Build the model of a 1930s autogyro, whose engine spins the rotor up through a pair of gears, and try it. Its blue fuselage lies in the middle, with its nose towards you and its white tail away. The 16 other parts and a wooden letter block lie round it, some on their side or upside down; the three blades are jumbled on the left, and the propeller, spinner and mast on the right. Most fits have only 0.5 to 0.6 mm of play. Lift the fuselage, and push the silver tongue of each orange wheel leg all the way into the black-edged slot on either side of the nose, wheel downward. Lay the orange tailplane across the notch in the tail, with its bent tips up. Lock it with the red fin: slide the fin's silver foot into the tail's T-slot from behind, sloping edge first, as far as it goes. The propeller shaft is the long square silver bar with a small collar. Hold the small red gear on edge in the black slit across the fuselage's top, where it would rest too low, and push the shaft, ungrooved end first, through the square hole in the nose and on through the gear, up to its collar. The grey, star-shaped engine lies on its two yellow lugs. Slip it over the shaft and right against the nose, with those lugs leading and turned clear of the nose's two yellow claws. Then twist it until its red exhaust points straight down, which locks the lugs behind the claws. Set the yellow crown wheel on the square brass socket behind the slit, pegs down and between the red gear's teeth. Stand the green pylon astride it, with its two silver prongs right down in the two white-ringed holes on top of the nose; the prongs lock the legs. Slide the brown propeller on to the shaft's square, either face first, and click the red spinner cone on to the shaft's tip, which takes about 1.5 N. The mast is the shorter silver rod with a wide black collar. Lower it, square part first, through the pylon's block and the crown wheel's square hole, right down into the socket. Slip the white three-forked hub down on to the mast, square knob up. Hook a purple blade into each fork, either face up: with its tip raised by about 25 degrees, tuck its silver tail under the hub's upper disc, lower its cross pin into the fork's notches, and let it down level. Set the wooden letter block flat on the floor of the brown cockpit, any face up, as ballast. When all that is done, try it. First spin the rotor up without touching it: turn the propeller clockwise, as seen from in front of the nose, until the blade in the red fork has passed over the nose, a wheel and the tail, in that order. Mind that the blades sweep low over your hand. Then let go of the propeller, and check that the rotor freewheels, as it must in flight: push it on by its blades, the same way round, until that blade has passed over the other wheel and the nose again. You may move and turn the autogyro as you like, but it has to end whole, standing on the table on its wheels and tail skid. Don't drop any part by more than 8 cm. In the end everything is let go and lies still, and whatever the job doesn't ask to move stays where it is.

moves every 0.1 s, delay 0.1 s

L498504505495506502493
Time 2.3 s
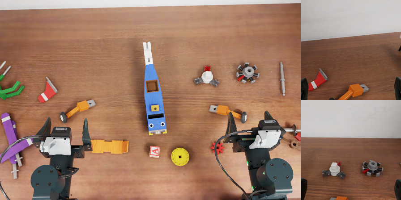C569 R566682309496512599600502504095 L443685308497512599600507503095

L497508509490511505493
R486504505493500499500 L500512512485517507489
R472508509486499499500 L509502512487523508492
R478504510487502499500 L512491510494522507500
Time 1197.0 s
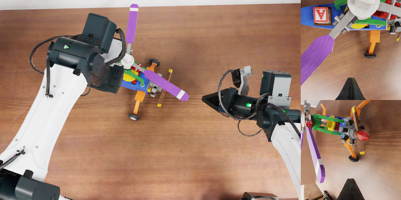C569 R538685322422550538554584501000 L472674329507596526596501471000

hold
L492490509500497500500
L484480518500494500500
L480486527501492500500
L478504529499492500500
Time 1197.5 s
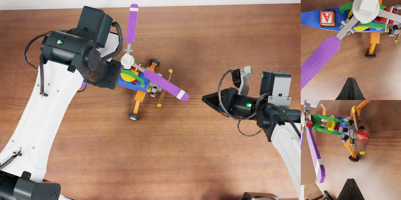C569 R538685322422550538554584501000 L470668331507596528596501473000

L481516523496493501500
L485516519496495501500
L489514515497496500500
L490514513498497500500
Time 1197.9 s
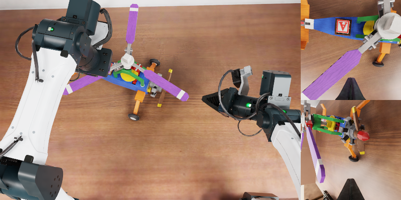C569 R538685322422550538554584501000 L465669337504596528598501480000

L492515512498497500500
L493516511498497500500
L493518510497497500500
L493520509497497500500
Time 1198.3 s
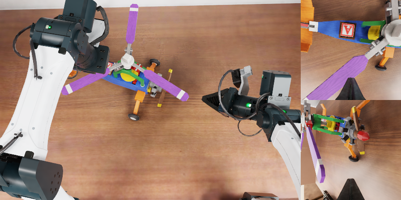C569 R538685322422550538554584501000 L464670340504596529598501483000

L492522508496497501500
L493522505495498501500
L494522503494498501500
L495520502494499501500
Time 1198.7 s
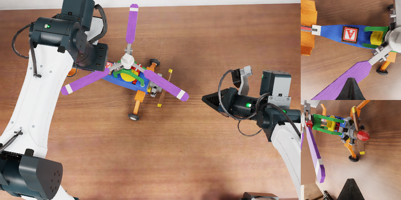C569 R538685322422550538554584501000 L463670341504595531599501484000

L495520502495499501500
L495519502495499501500
L495518501495499501500
L496515501496499501500
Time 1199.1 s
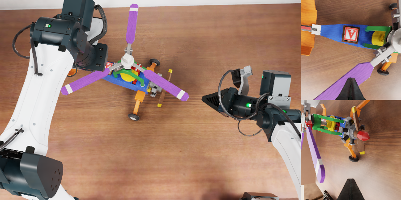C569 R538685322422550538554584501000 L462673342503596528599501485000

L498510500
L499504500
hold
hold
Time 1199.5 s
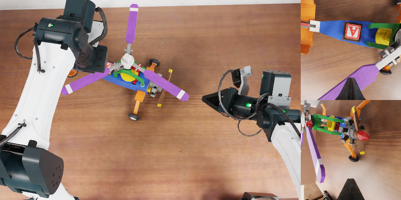C569 R538685322422550538554584501000 L461675342503596526599501485000

hold
L497504511500499500500
L495507521500498500500
L496515520
L499516515
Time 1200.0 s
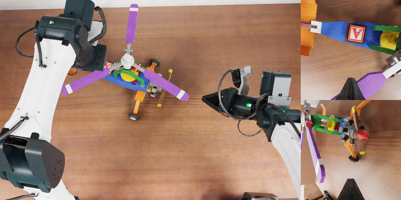C569 R538685322422550538554584501000 L460680346502597524599501487000

L502514502
L502518491
L505508480500502500500
L508495473502504499500
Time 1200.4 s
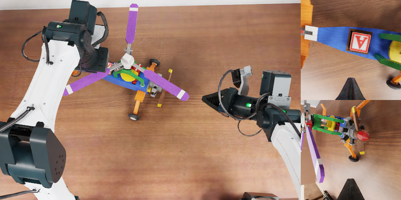C569 R538685322422550538554584501000 L460689346501597523599502487000

L513484470504505499500
L520481470505507498500
L524485474505508499500
L523489478504508499500
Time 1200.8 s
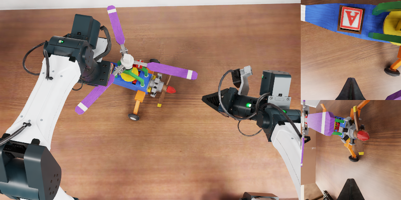C569 R538685322422550538554584501000 L462688337502597523599502483000

L520490483503507499500
L517490486503506499500
L516489488503506499500
L517488489503506499500
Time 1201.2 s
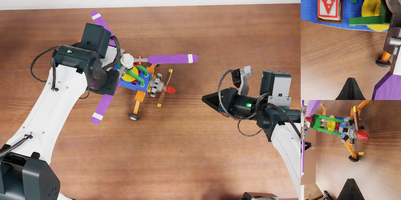C569 R538685322422550538554584501000 L468688331504597523597502476000

L515478491503505498500
L511469492503504499500
L508457495504503498500
L508447502507502497500
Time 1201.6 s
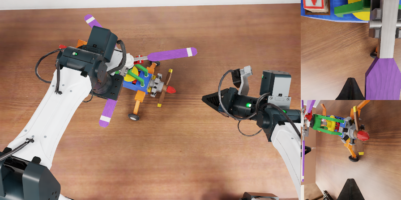C569 R538685322422550538554584501000 L470685328504598520596502472000

L507457504507502497500
L507471503506502498500
L506482500504502498500
L506485499503502498500
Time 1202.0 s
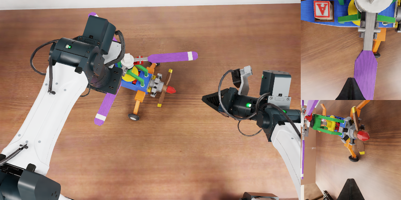C569 R538685322422550538554584501000 L471678329505597523596502473000

L506485500504502498500
L506485500504502498500
L505487500503501498500
L503489499503501499500
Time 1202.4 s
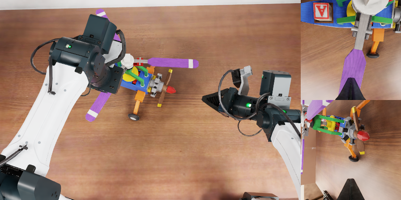C569 R538685322422550538554584501000 L472676329505597524596502472000

L502492499
L501496499
hold
hold
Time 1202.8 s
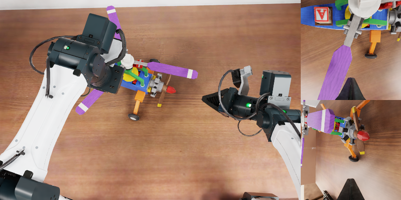C569 R538685322422550538554584501000 L472674329506596526596502471000

hold
hold
hold
hold
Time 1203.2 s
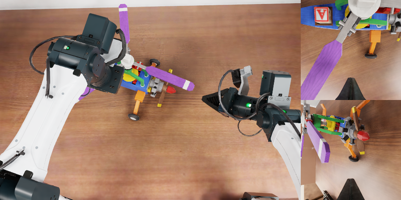C569 R538685322422550538554584501000 L472674329506596526596502471000

hold
hold
hold
hold
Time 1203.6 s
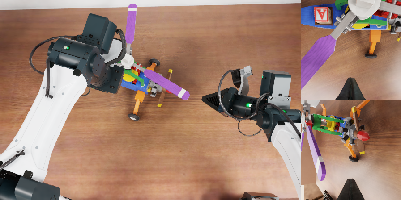C569 R538685322422550538554584501000 L472674329506596526596502471000

hold
hold
hold
hold
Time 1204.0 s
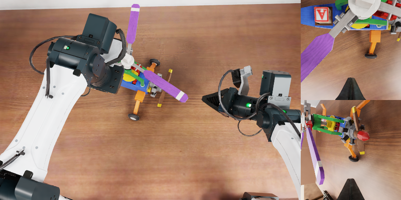C569 R538685322422550538554584501000 L472674329506596526596502471000

L492490509500497500500
L484480519500494500500
L480486526500492500500
L478503527499492500500
L480515521496493501500
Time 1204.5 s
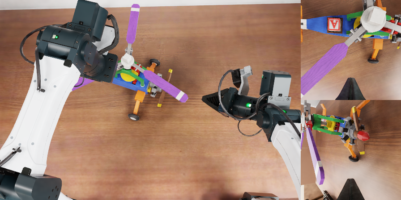C569 R538685322422550538554584501000 L469667334506595530597502476000

L484514517496495501500
L488512514498496500500
L490513511498497500500
L491514510498497500500
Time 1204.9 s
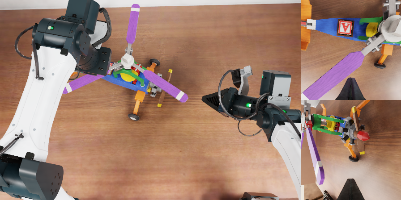C569 R538685322422550538554584501000 L464670339504596529598502482000

L492516508497497500500
L492518507497497500500
L492519507496497500500
L492522505495498501500
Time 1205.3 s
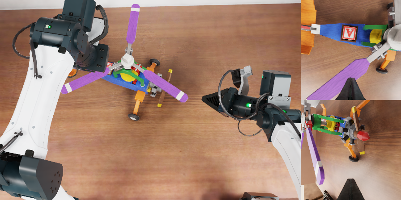C569 R538685322422550538554584501000 L463670341504595531599502484000

L494521503494498501500
L495519501495498501500
L495517500495499501500
L495517500495499501500
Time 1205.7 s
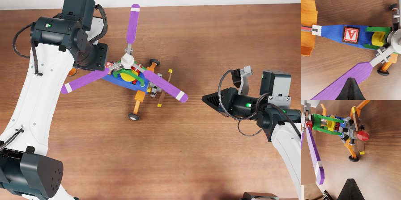C569 R538685322422550538554584501000 L462671342503595530599502484000

L495517500495499501500
L495516500495499501500
L496514500496499500500
L497509500
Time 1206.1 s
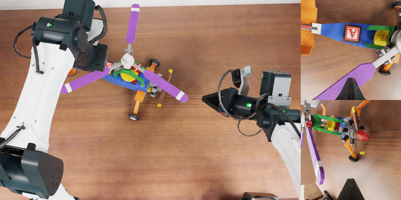C569 R538685322422550538554584501000 L462674342503596528599502485000

L499504500
hold
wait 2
L499503511500499500500
L496507523500498500500
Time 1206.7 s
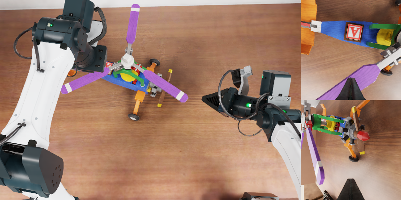C569 R538685322422550538554584501000 L461676342502597526599501486000

L496513522
L498514515
L501513502
L501517491
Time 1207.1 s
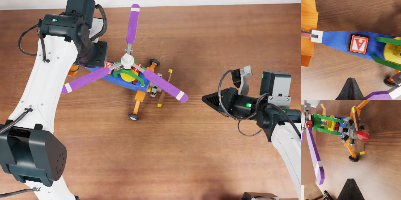C569 R538685322422550538554584501000 L460684348502597526599501487000

L504507480501502500500
L507492473503503500500
L512481469505505499500
L518480470506507499500
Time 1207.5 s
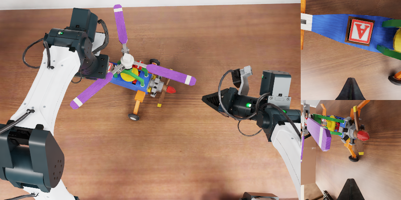C569 R538685322422550538554584501000 L460690340502597522599501486000

L521484473504508499500
L521488477503508499500
L518490482503507499500
L517489485503506499500
